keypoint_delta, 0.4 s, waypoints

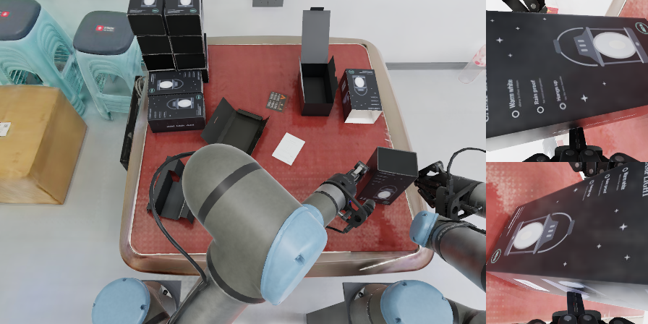R 460 801 382, -44 65 62, -17 -74 65, 0. L 336 803 407, 68 38 63, -29 92 -26, 0. Camera 928, 0 88 47, 100 0 0

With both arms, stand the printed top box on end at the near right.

R499514499496495503498502497 L502513497501504498503496500
